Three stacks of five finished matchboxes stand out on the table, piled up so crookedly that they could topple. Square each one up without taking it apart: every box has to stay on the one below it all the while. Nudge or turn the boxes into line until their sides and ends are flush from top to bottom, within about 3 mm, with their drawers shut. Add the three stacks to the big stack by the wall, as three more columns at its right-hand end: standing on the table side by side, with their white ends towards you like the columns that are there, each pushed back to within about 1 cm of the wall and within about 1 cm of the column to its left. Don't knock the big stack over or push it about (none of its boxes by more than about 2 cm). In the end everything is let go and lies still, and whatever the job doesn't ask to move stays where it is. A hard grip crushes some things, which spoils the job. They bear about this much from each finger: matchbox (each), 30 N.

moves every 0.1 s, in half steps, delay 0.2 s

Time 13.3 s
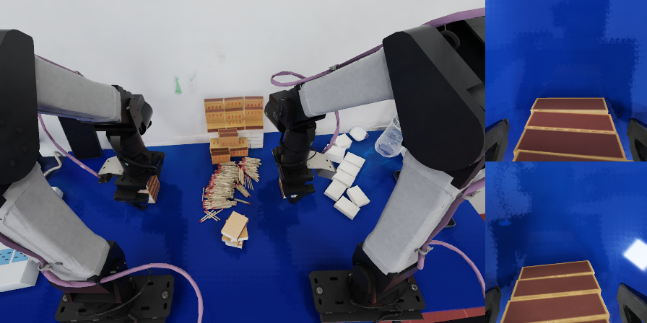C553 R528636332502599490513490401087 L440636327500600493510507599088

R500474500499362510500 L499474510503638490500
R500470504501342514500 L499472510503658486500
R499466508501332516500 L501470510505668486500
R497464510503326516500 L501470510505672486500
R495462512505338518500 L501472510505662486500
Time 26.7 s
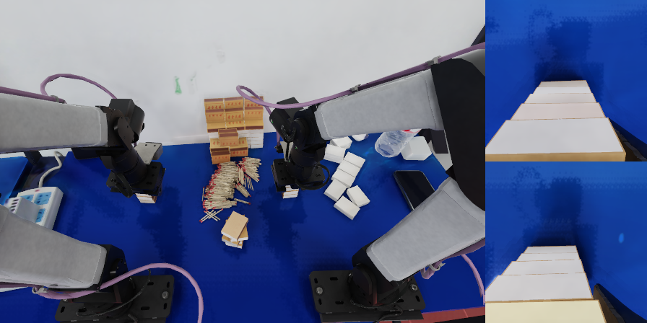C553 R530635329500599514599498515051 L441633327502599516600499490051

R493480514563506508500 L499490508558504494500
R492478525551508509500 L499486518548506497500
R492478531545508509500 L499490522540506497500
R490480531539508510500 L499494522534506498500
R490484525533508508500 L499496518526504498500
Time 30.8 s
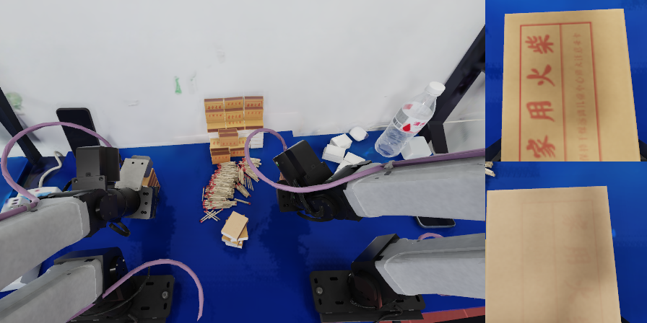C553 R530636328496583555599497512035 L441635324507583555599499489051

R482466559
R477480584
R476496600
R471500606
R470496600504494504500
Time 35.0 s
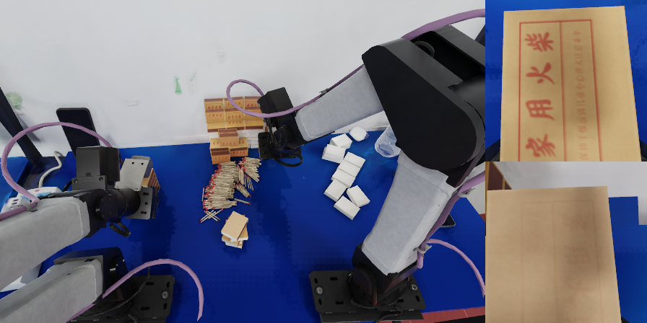C553 R522636363497583555599497510038 L441635324507583555599499490051

R501506492
R504500476508498501500
R505496460518496503500
R507486447528496504500
R503472454534494506500
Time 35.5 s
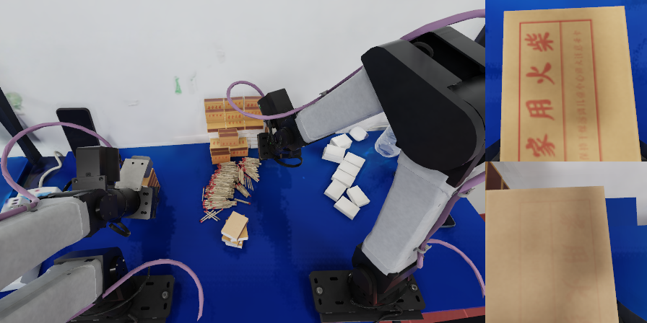C553 R522637362498582557600497509050 L441635324507583555599499490051

R499472478528496504500
R496472500522498505500
R493472514516500503495
R497478510510500503495
R497490508506498502492
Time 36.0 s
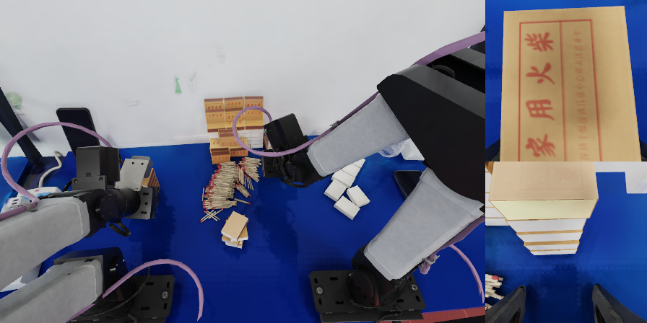C553 R524636354495574567599497511049 L441635324507583555599499490051

R497496510504498502492
R497502514504498502492
R499510514502498500492
R499512510500498498492
R497506508500498500492
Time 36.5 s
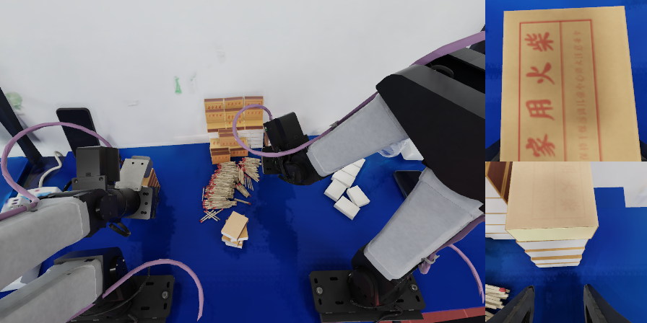C553 R523635356494572569599498511035 L441635324507583555599499490051

R497498508502498500492
R497498508502498500492
R499498508502498500495
R498500506
R498500506
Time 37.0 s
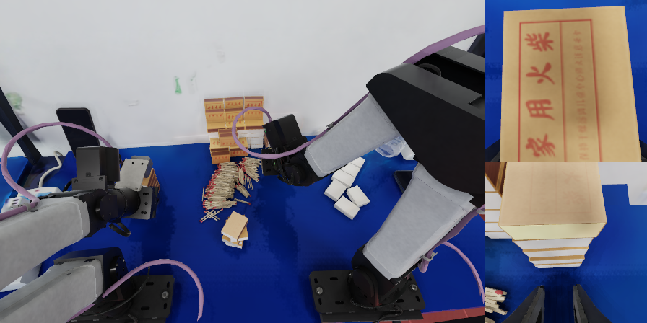C553 R523636356494572569599497511021 L441635324507583555599499490051

R498498504
R500498504
hold
hold
hold
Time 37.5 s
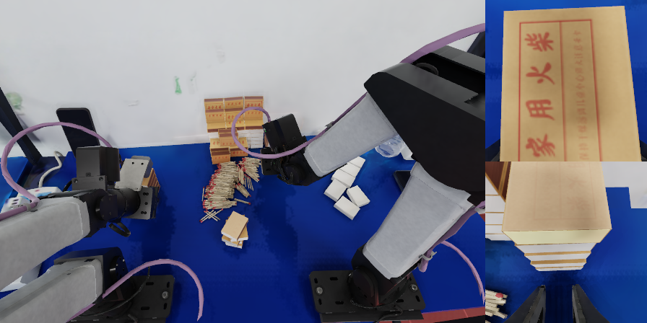C553 R522636357494572570599497511020 L441635324507583555599499490051

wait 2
R498500500
R498500502
R498502506
R501504510
R501506512
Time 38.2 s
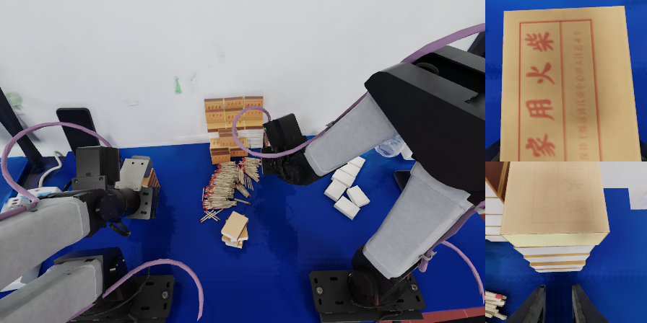C553 R522636357494571570599497512020 L441635324507583555599499490051

R501506512
R497504514
R497502516
R497502516
R499500516
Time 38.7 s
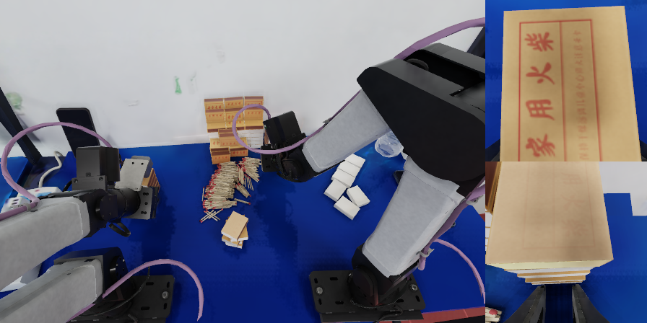C553 R522637360494572570599497511020 L441635324507583555599499490051

R499502514
R499502514
R499504514
R499504514
R499504512
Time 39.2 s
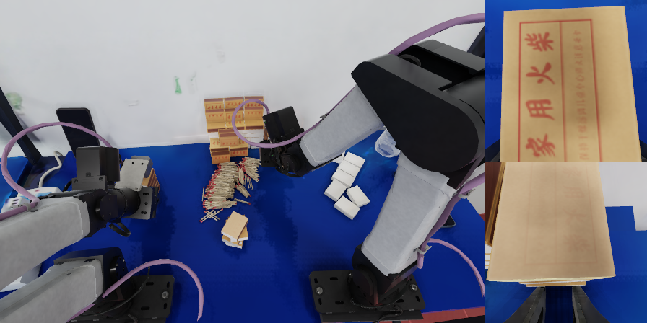C553 R522637364494571570599498511020 L441635324507583555599499490051

R499506512
R501506512
R501508510
R501508510
R501508510
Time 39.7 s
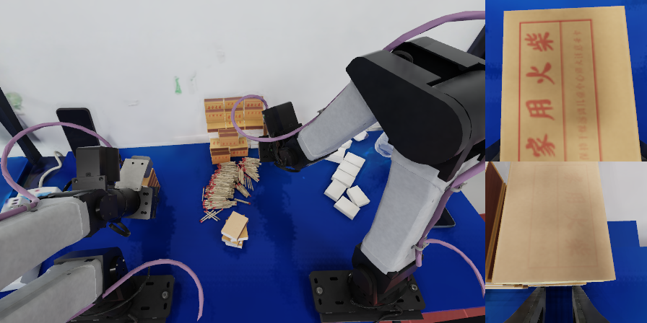C553 R521636367493570571599498511020 L441635324507583555599499490051

R502508504
R504510498494498496500
R504508496
R504508496
R502508496
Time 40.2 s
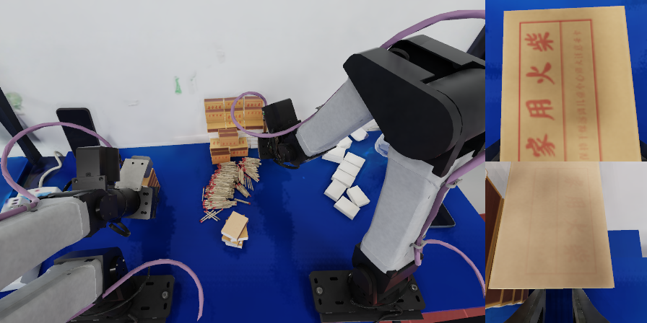C553 R521636369493571570599498512020 L441635324507583555599499490051

R502508496
R502506496
R502506496
R502504496
R502504498
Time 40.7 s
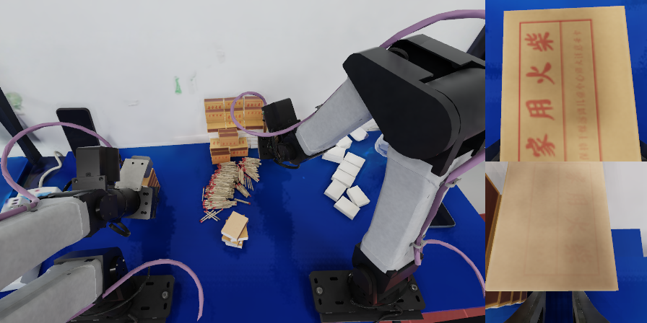C553 R521637369493572570599497512020 L441635324507583555599499490051

hold
hold
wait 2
L500500500500500500495
L500500500500500500495
L500500500500500500492
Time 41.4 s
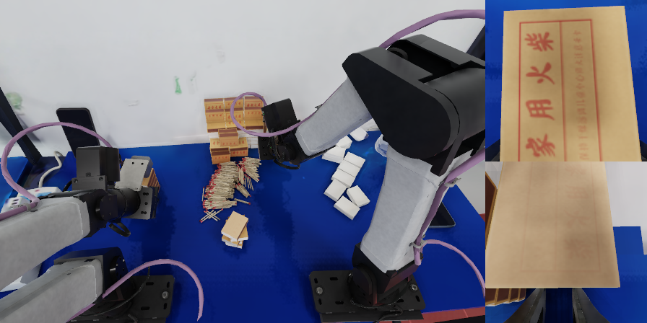C553 R521637369494572569599497512020 L441635324507583555599499490050

L500500500500500500492
L500500500500500500492
L500500500500500500492
L500500500500500500492
L500500500500500500494
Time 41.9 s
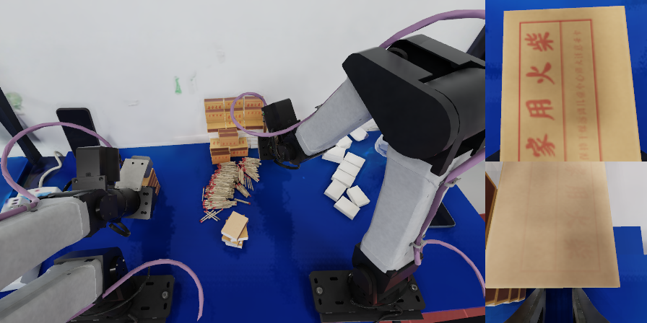C553 R521637369494572569599497512020 L441635324507583555599499490036

L500500500500500500495
L500500500500500500495
R501498492 L500492500500500500506
R501498484 L500484500
R508490465 L500462500
R515482449 L500440502
R536452444498502500500 L523420513
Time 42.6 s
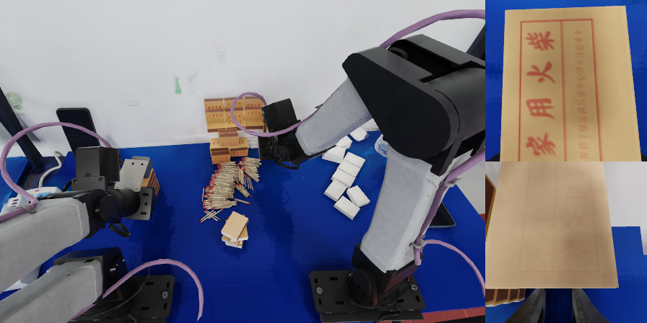C553 R521637369494572569599497512020 L441635323507584554599499490035

R549424453496502500500 L545418513
R560398460496502502500 L577448511496496500500
R571396455490500501500 L589474512494488500500
R575408443484496497500 L593494518494480500500
R570412441480494495500 L588490528500472500500
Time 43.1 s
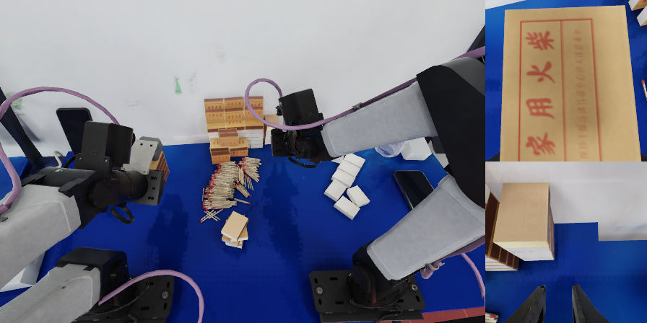C553 R530624362494571570600498510020 L451622326511582556598499482035

R574420437480492497500 L591478544510468497500
R582428431480490497500 L598468554518468495500
R591450422480490497500 L604464558520468493500
R593466418480488499500 L606468555518470493500
R593482418480484499500 L607472549514474493500
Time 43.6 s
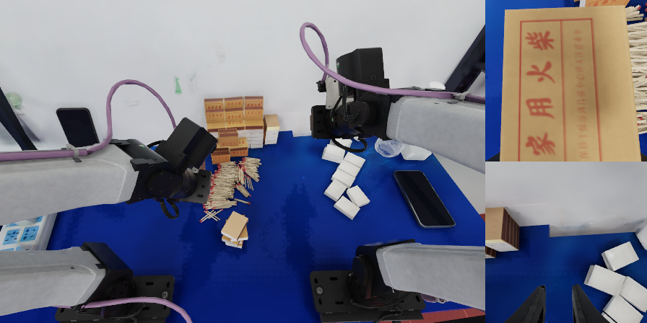C553 R549604355498574567600497506020 L473625328505587549599503486035

R591488422484482501500 L607476545514476493500
R586490426486480503500 L605480541510478495500
R582486431490478503500 L600484536508478497500
R553484447492476503500 L600488534506480500500
R526488464494476504500 L598490530506482502500
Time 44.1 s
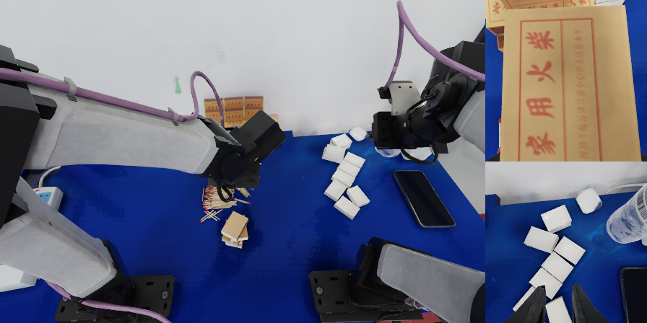C553 R576601341502582558600497501020 L497622335503585553600500495035

R491494481496476504500 L596492526504482504500
R479496491498480506500 L594492526504484506500
R480494495502486504500 L588498532503484508500
R484490499502492504500 L583506539503484508500
R486490499504494504500 L560526556503486510500
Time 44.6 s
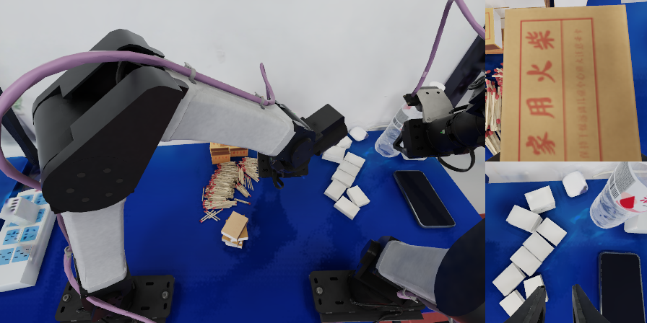C553 R583600336497584554600498509020 L522621342502584554600497502035

R488490499504496504500 L539542572501488510500
R490490501504496504500 L515546571501490512500
R492490501 L499542572501492510500
R496492500 L490528557503496510500
R498494500 L491516541503500508500
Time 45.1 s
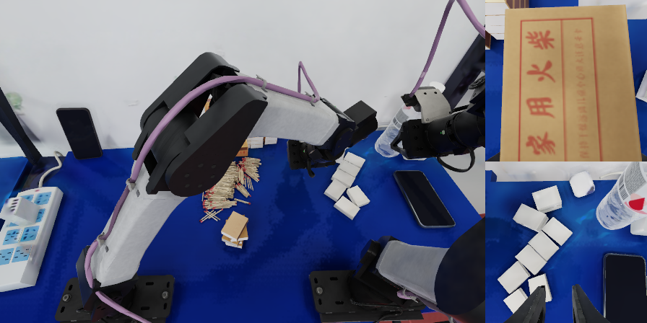C553 R582600335494584554599499512020 L536628353498584554600497508035

L498506524502502506500
L501500516504502506500
L499500514
L497502512
L497502512
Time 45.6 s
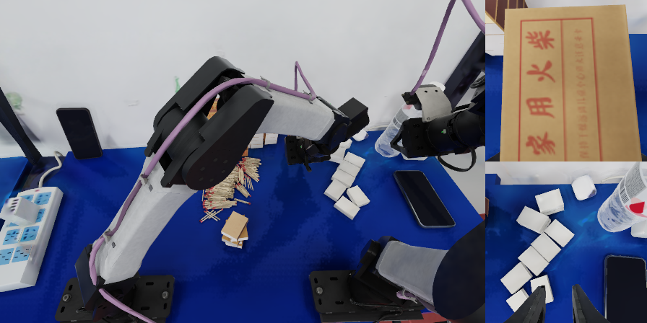C553 R581599336494583555599500512020 L535631357496584554600499510035

L497502512
L495502510
L493500508
L494498506
L496498504
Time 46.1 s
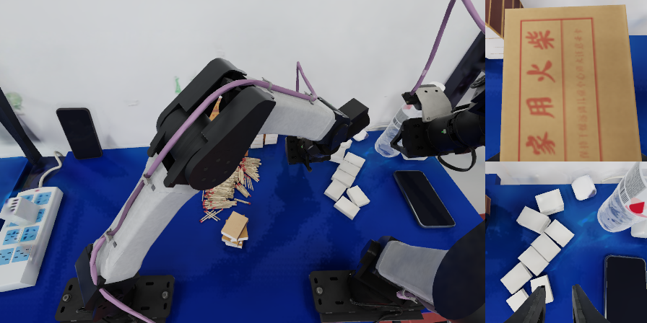C553 R581599336494583555599500512020 L536632358495584555600500509035

hold
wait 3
L498502504498500498500
L497502508
L497504522498502498500
L498508534498504496500
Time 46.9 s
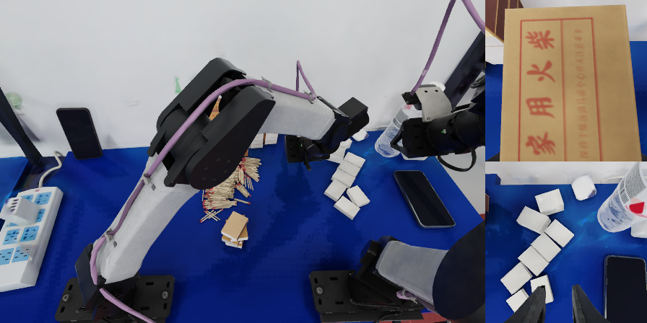C553 R581599336494583555599500512020 L535631359494583556600501509035

L499510540498506496500
L497510542498506494500
L496510528497506492500
L497506516497506492500
L500506502497506492500
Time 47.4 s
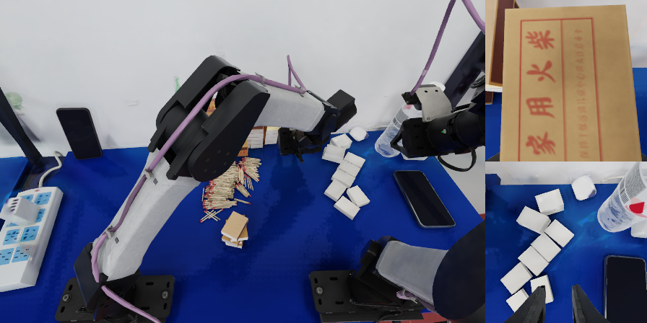C553 R581599336494583555599500512020 L531633367493583555600502510035

L500508494498506494500
L505502492497504492500
L510492495499504492500
L510490495497504492500
L508492494497504492500
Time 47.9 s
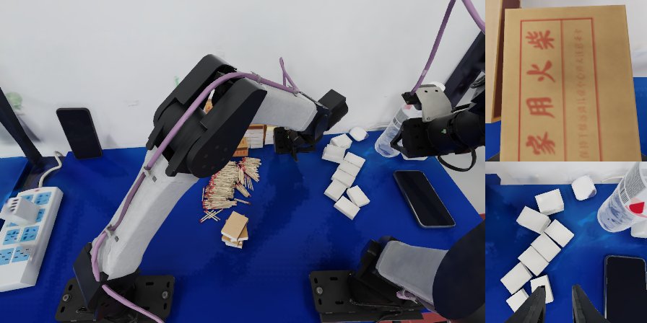C553 R581599336494583555599500512020 L529635369493583555600503509035

L508490494497502492500
L508492494497502492500
L508490494498502494500
L506490494
L506492496
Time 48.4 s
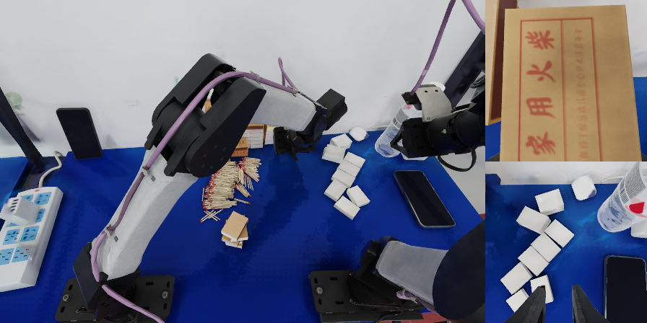C553 R581599336494583555599500512020 L529635369495583555600501508035

L504492498
L502492500
L500492502
L500494502
L500494502
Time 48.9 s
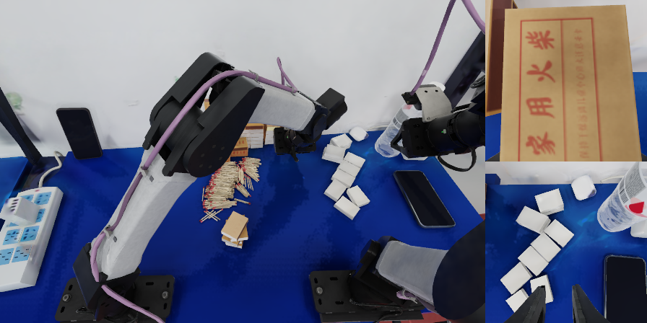C553 R581599335494583555599499512020 L530635368497584554600499507035

L500496502
hold
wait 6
L502498502
L504496502
L504496502
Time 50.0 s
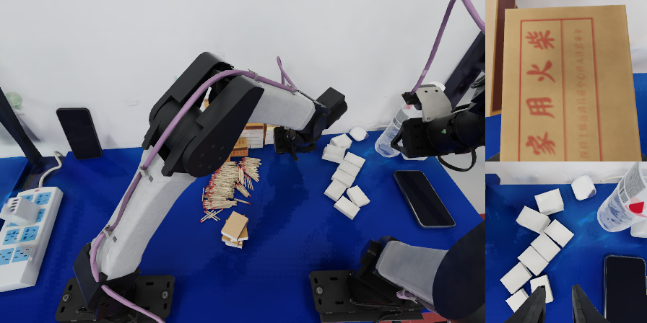C553 R581599335494583555599499512020 L530634368497584554600499507035

L504498502
L502504502
L502508502
L502510502
L502514502
L502514502
L502512500
L502512500500500498519
L502512502500500498519
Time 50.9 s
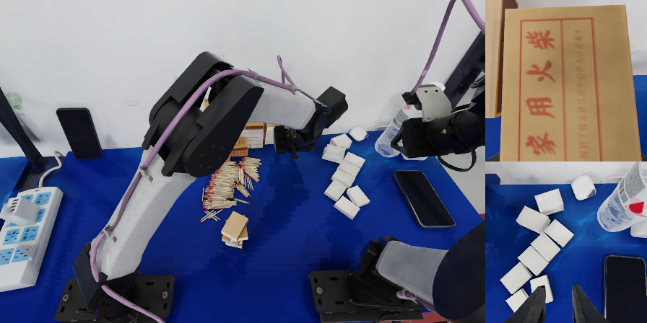C553 R581599335494583555599499512020 L530634368496584554600500507035

L502512500500500500512
L500514496
L499508480
L500504466498498504500
L501496452498496504500
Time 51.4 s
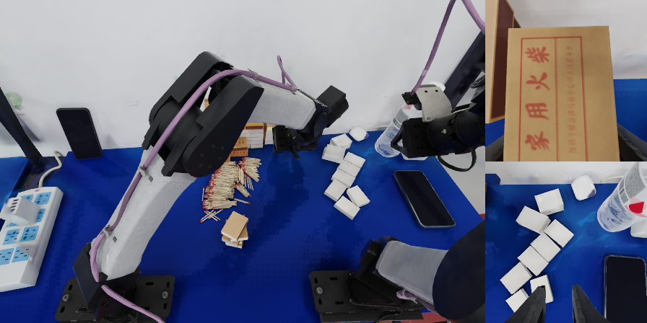C553 R581599335494583555599499512020 L531633369497583556600498507053

L505484448
R488508507 L491470456
R477516512 L474460472
R444536526 L442442476500496500508
R412560536 L416428471500498502508
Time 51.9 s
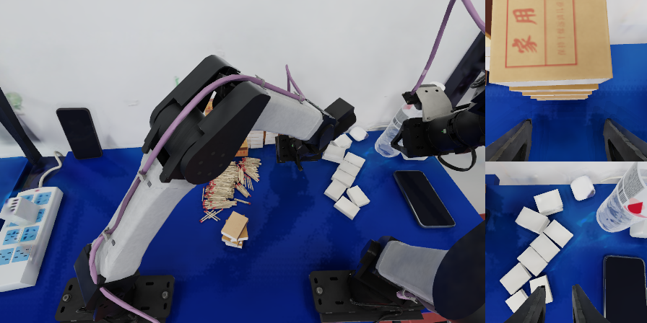C553 R581599336494583555599499512020 L531634361496584555600500507053

R396572543498506502500 L396422469500500502508
R405570548500512500500 L392420471
R413566556504518500500 L390432471500502500506
R416568559504520500500 L392446465
R416568559504520500500 L391458463496506500506
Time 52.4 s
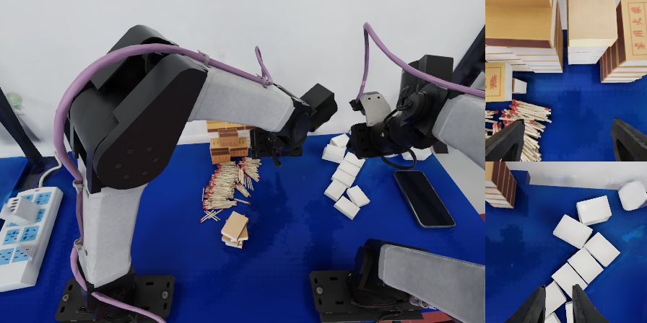C553 R561609343490585552598499520020 L514620354495583556600500509065

R414566562506518500500 L393460461496508500500
R421560557508518499500 L395462461496508498506
R427554553510516499500 L397462458496510498500
R447548549510516499500 L395464457494510500506
R459544551510514501500 L393468453492510503505
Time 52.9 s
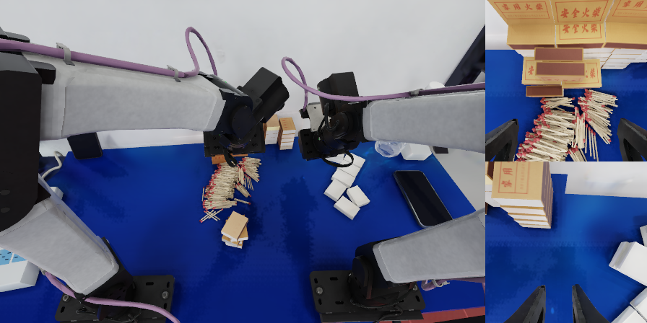C553 R540624352492586550598499518020 L491609347495582557600500509075

R479536549512512501500 L393470449490512503507
R489530545512510501500 L392474447488512503500
R494520532510506501500 L394476445488514503506
R496514524508504499500 L396478442486516505500
R497504518508502499500 L398482440486516505500
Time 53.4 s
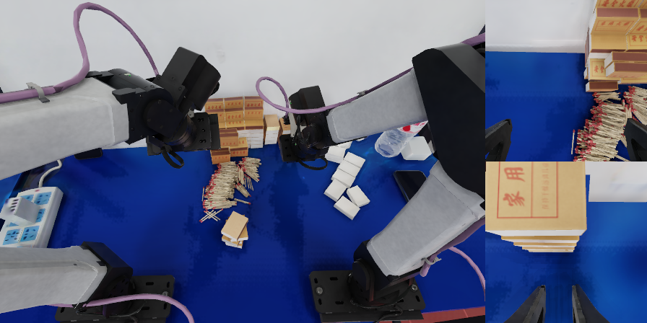C553 R534635359494586551599498513020 L467599341496580560599498510085

R499500512506502500500 L402482440484518503500
R501500508 L406484440484520503500
R500502504 L412482441484524501500
R502504502 L443484454488526499500
R502504502 L472482470492530497500
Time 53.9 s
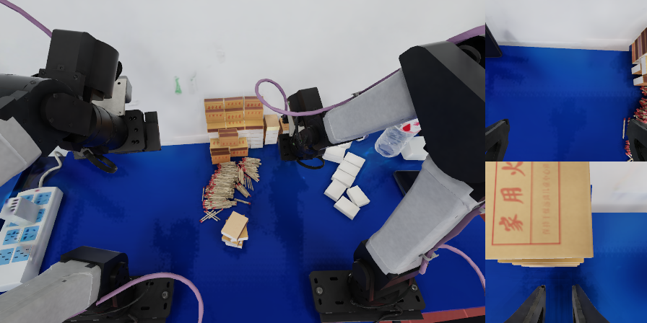C553 R533635361494584554599499513020 L441591331492581558599500514087

R502504500 L507488486496530494500
R502504498 L520492495498526494500
L522492501500520494500
R500504498 L518490503502514494500
R500504496 L514490505502510494500
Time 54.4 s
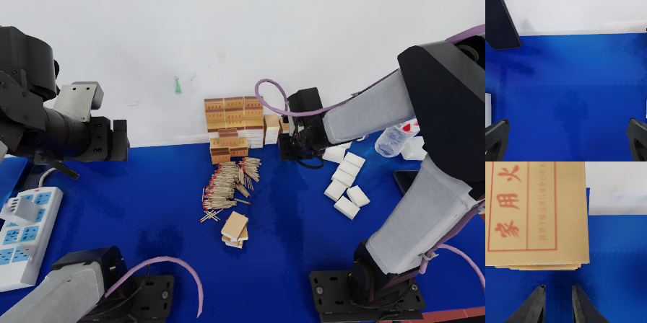C553 R534635362495584555599498512020 L433590326494584554600502507087

R498504496 L512488505504506494500
R498502496 L510490505502504494500
L506494502
L504498500
hold
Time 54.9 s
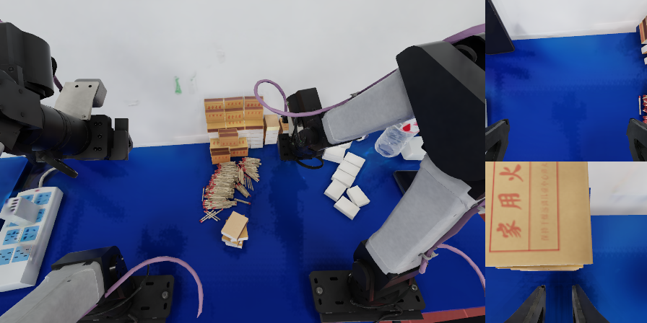C553 R533636362495584555599498512020 L434588326499583555600500502087

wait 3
R502502498
R500504500
R498506502
R496508506
R495508510
R491504517
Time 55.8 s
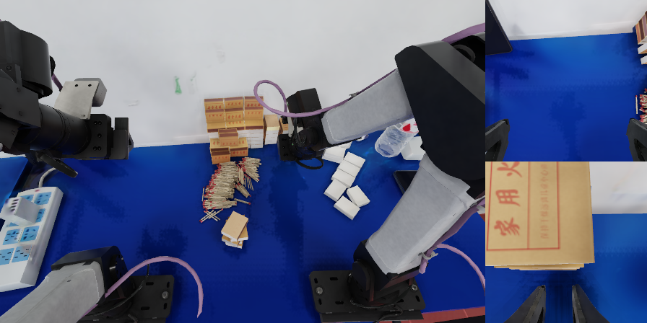C553 R533636361495584554599498512020 L435588326500583555600499502087

R491498523
R492498525
R494498524
R496498524
R497498522
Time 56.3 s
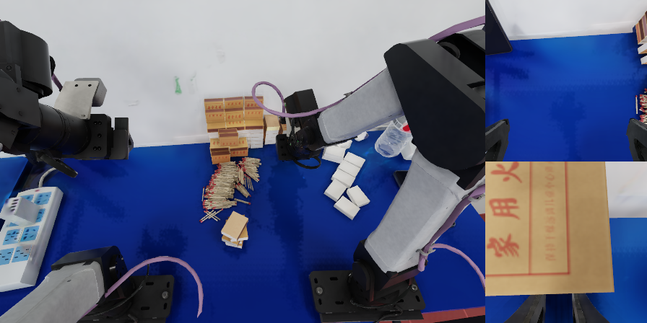C553 R532638363495584554599498512020 L435588326500583555600499502087

R497498522
R499498522
R499498522
R501498522
R501498522
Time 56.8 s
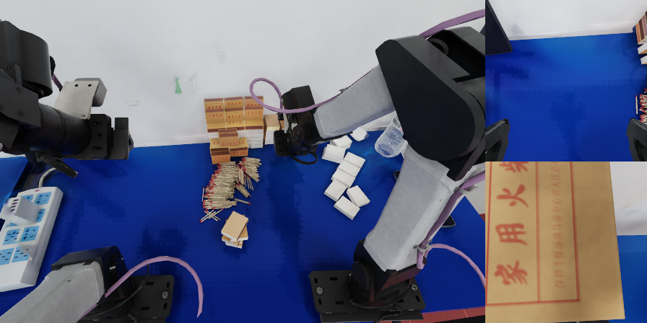C553 R531638367495583555599498512020 L435588326500583555600499502087

R501498516
R501500510
R502500506
R502500506
R502500506
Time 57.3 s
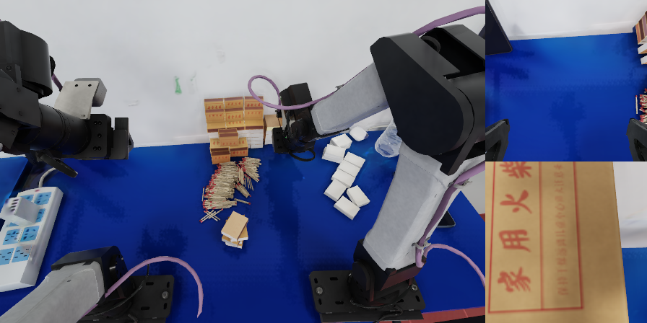C553 R530638369495583555599498512020 L435588326500583555600499502087

R502500506
R504498504
R504500502
hold
hold
hold
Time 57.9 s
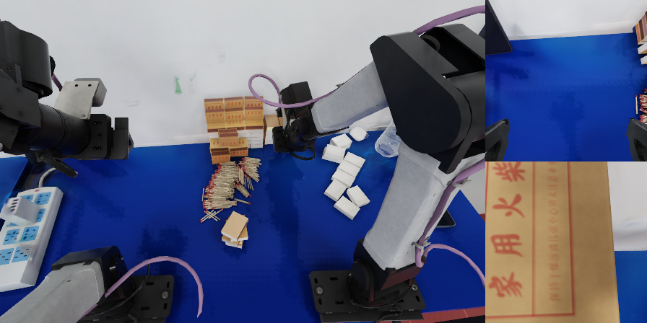C553 R531638370495584555599498512020 L435588326500583555600499502087

hold
R499498492
R501498486
R500492464
R496486442
R483464417492504501500
R464444410484508501500
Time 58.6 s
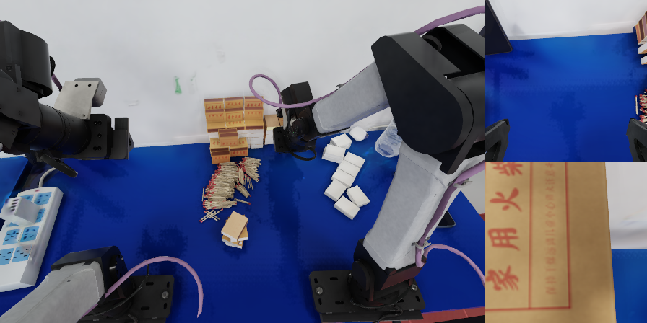C553 R531638369495584554599498512020 L435588326500583555600499502087

R450422405480514501511
R453416395474518500511
R459416388472522498518
R464420380470524494512
R470424376467524492517
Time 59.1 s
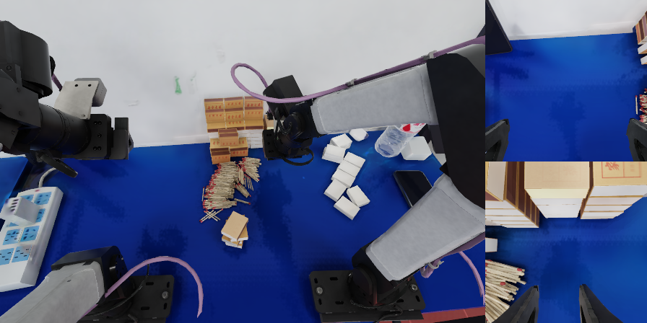C553 R521625352493589546599501513033 L435588326500583555600499502087

R474424373465526492512
R474428371467526492518
R474434367467526492512
R471464362467526492517
R469492358468526494511
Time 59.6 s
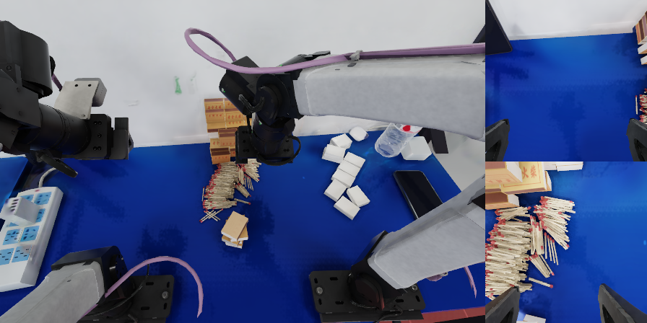C553 R508610332497596529600502506061 L435588326500583555600499502087

R467530362468526494506
R464554372468526494500
R474554405468526494500
R486546431468526494500
R497528460478522497500
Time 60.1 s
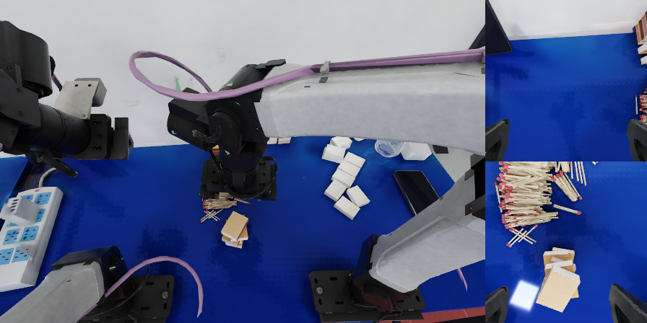C553 R497610308500599511600500498075 L435588326500583555600499502087

R504512476488514499500
R507504486494510498500
R509504489498506498500
R509504491
R511504491
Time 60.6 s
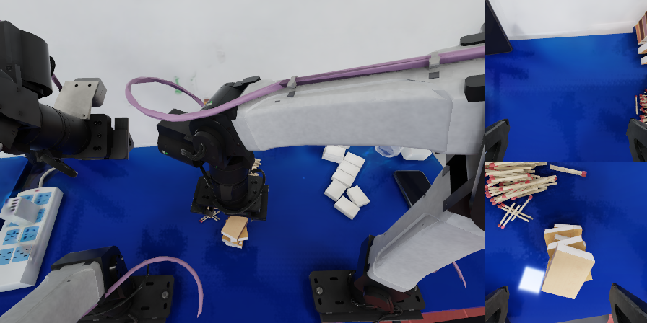C553 R495614302501600500599499489075 L435588326500583555600499502087

R512502493
R510500495
R506498498
R504496498
R502496498
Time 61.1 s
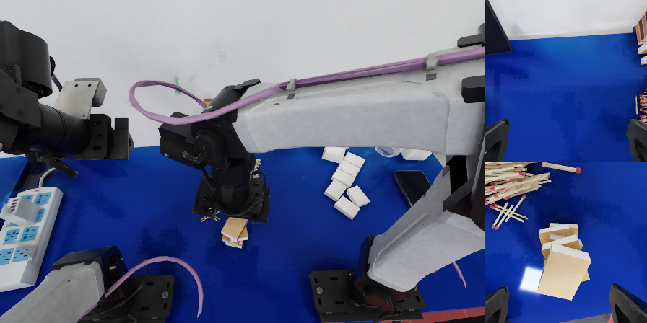C553 R496615301502600499599498487075 L435588326500583555600499502087

R502496498
hold
hold
hold
hold
